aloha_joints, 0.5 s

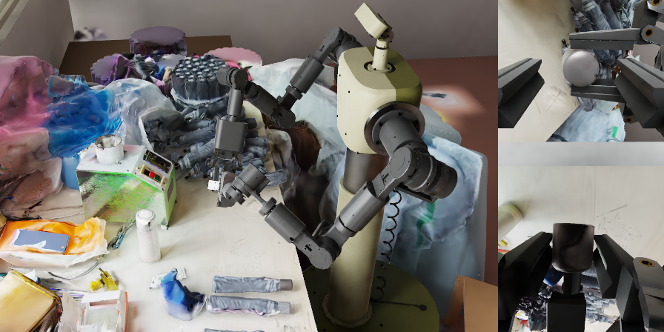R joints -51 105 78 -94 17 114 118, 464 -34 204, 21 42 -89, -98 4 -21, 36. L joints -119 -96 121 -95 -54 79 -35, 465 -9 214, 5 -86 -51, -19 -51 84, 62. Camera 533 1500 1315, -8 -82 -56, -99 10 0
[-2.072, -1.678, 2.104, -1.661, -0.941, 1.382, -0.617, 0.79, -0.893, 1.826, 1.366, -1.642, 0.298, 1.992, 2.054, 0.46]

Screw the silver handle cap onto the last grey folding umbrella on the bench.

[-2.072, -1.693, 2.163, -1.605, -0.926, 1.306, -0.611, 0.75, -0.893, 1.826, 1.366, -1.642, 0.298, 1.992, 2.054, 0.41]
